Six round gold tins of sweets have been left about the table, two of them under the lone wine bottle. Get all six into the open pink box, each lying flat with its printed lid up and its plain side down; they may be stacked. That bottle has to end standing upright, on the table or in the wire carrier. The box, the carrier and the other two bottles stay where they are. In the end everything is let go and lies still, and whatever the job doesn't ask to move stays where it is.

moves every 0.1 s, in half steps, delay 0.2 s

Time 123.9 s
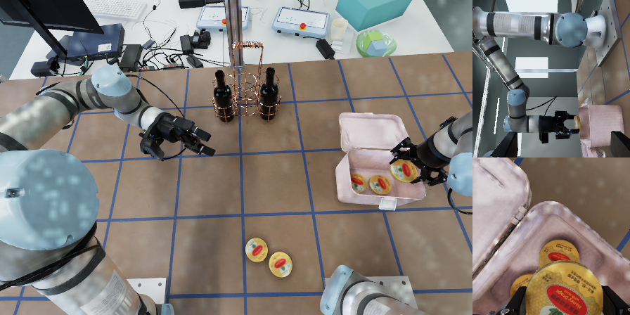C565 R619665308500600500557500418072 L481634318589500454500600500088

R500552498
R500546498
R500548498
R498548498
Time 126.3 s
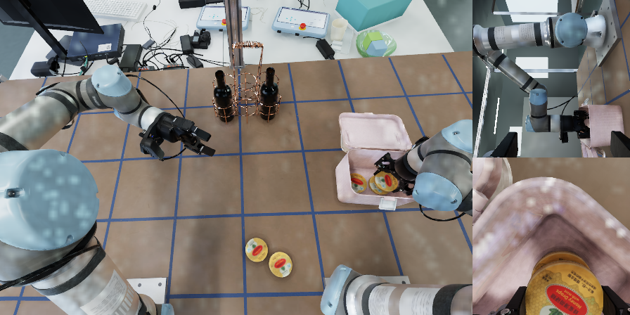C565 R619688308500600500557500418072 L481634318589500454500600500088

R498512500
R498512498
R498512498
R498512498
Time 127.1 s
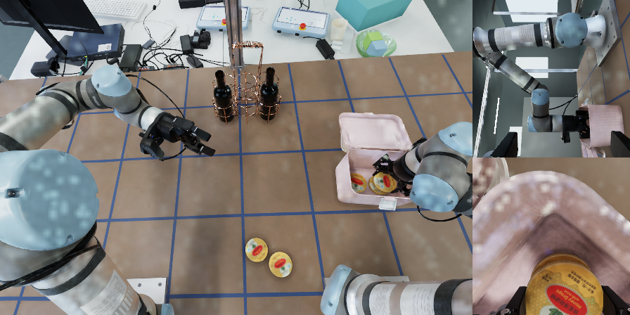C565 R619690308500600500557500418072 L481634318589500454500600500088

R500510500
R500508500
R498506498
R498506498
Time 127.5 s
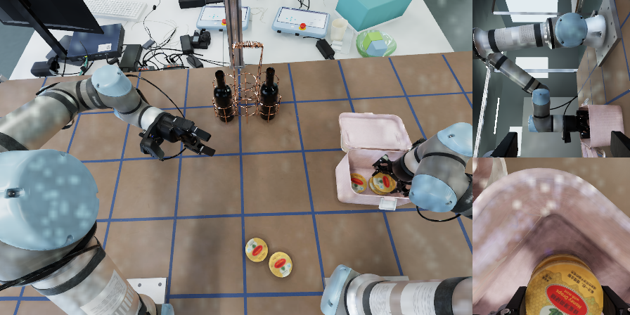C565 R619691308500600500557500418072 L481634318589500454500600500088

R498504498
hold
hold
hold
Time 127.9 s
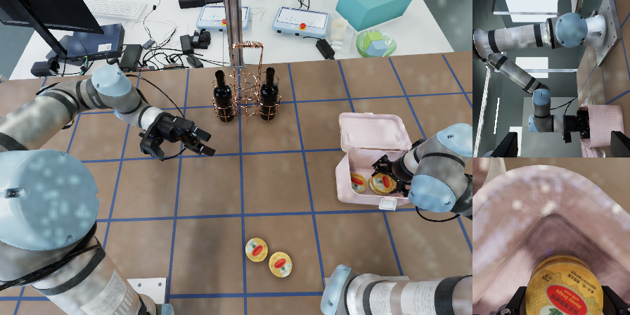C565 R619691308500600500557500418072 L481634318589500454500600500088

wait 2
R500500500500500500514
R500500500500500500510
R500500500500500500510
R500500500500500500510
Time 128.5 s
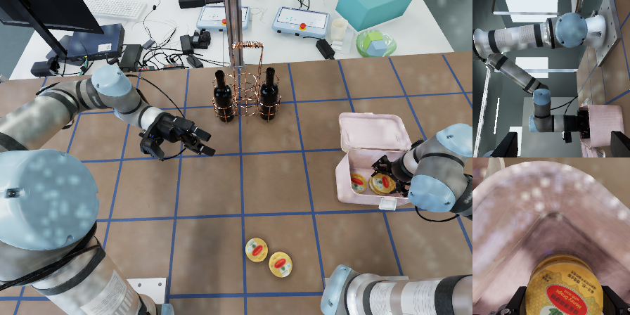C565 R618692308500600500557500418072 L481634318589500454500600500088

R500500500500500500510
hold
hold
hold
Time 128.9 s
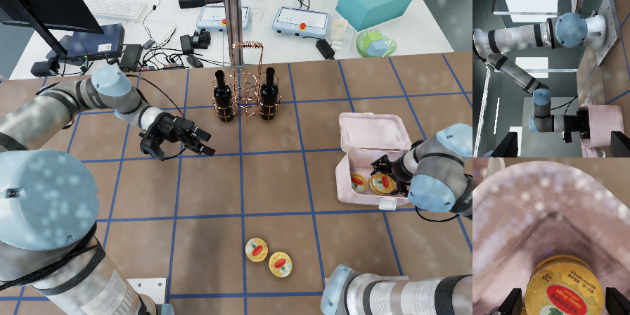C565 R618692308500600500557500418082 L481634318589500454500600500088

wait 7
R500488500
R500476500
R500464500
R502454502
R502450502
R502448502
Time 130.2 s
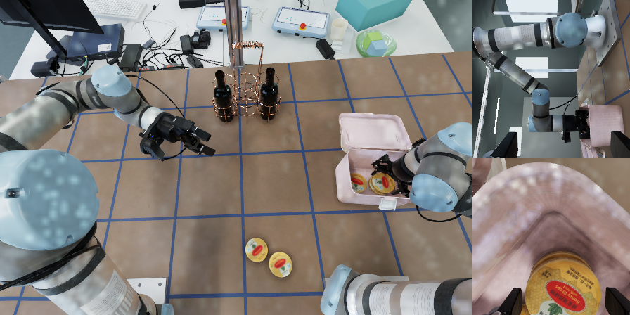C565 R618690307500600499557500418082 L481634318589500454500600500088

R502446502
R502446502
R502450502
R502450502502500500506
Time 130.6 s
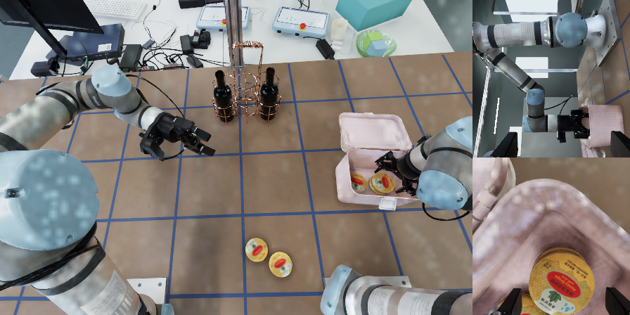C565 R618684307500600499557500418082 L481634318589500454500600500088

R502450502502502500506
R502450502502502500506
R502448502500500500506
R502452502
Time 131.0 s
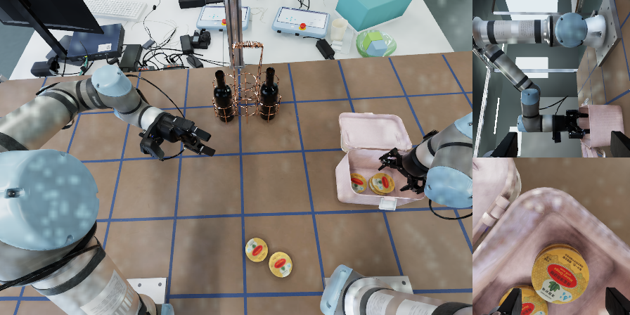C565 R618678307500600500557500418084 L481634318589500454500600500088

R502452502
R502450502
R502450502
R500448502
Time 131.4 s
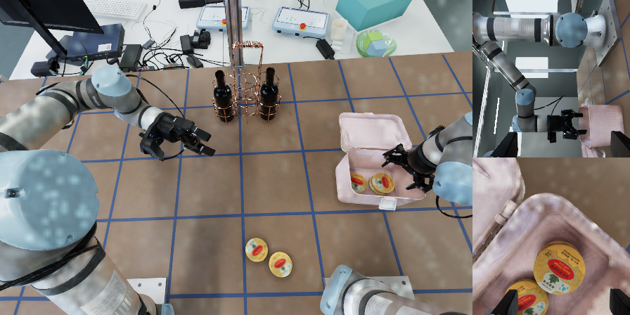C565 R618673307499600499557500418088 L481634318589500454500600500088

R500452502
R500450502
R500450502
R502448502
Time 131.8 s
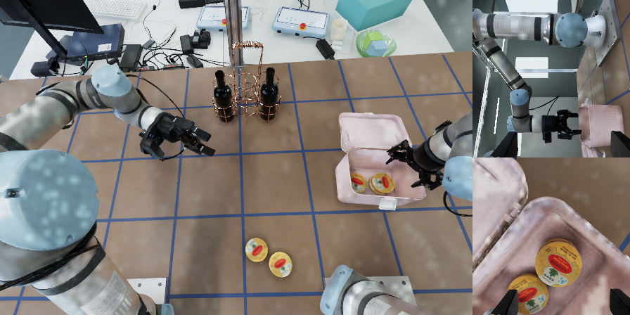C565 R618668307499600499557500418088 L481634318589500454500600500088

R502448500
R502452500
R502452500
R502450500
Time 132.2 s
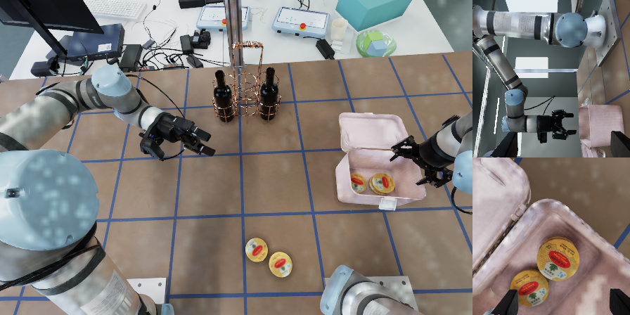C565 R618661307499600499557500418088 L481634318589500454500600500088

R502450502
R502448502
R502452502
R502450502
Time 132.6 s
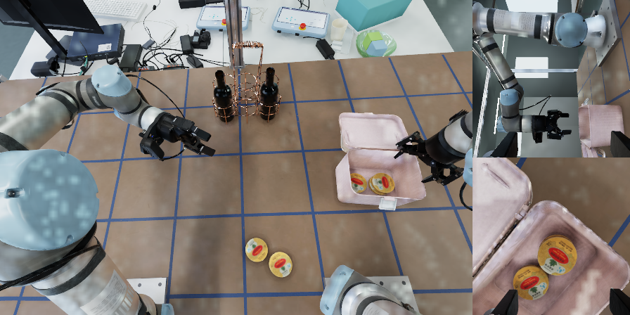C565 R618656307499600499557500418088 L481634318589500454500600500088

R500450500
R500448500
R500448500
R502460500
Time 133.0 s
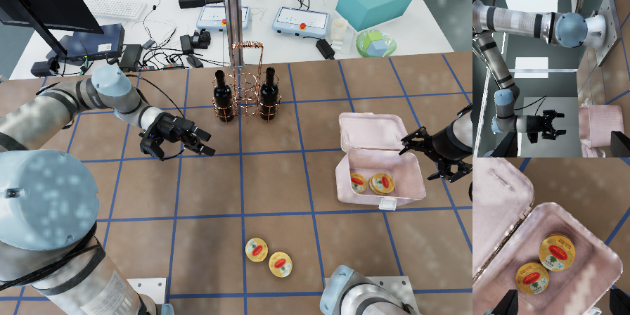C565 R618651308499600499557500418088 L481634318589500454500600500088

R502472502
R502482502
R502488502
R502492500
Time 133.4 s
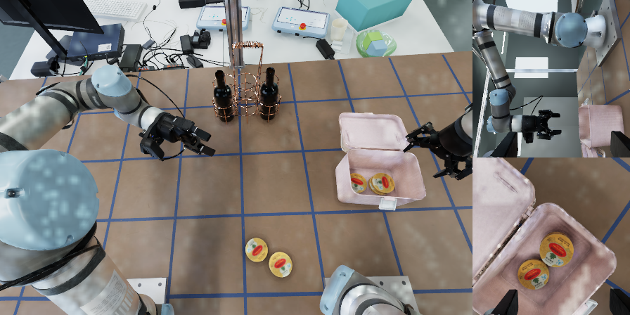C565 R618646307499600499557500418088 L481634318589500454500600500088

R502494500
R502496500
hold
hold
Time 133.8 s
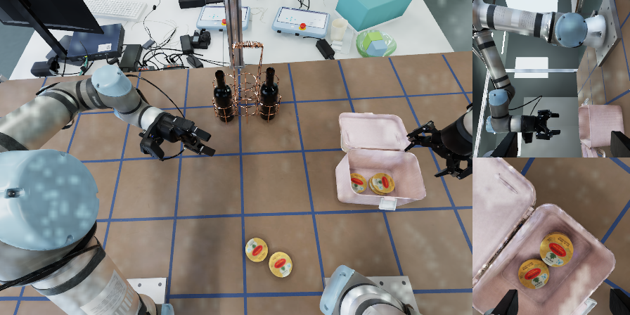C565 R618645308500600499557500418088 L481634318589500454500600500088

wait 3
R490504502500498500500
R468514510500490500500
R430526518500478500500
R384546524500462500500
R334564523500446500500
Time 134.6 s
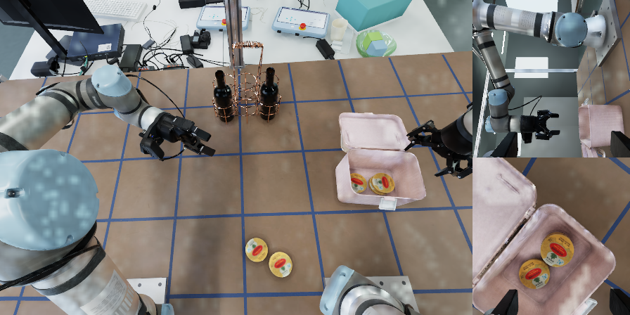C565 R617645308500600500558500419088 L481634318589500454500600500088

R288578517500432500500
R248592501500420500500
R294574495500434500500
R272580473498428500500
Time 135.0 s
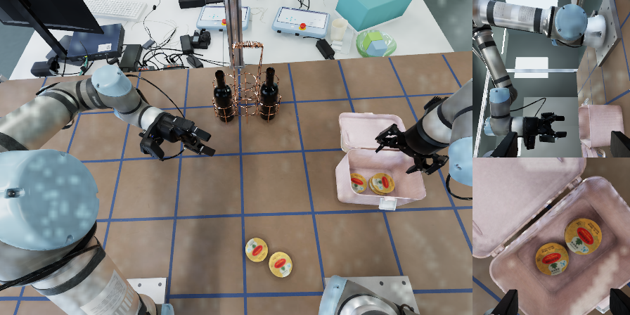C565 R600651311500600500573500432088 L481634318589500454500600500088

R254586447498420500500
R302570449498434500500
R278580421498424500500
R266584389500418500500
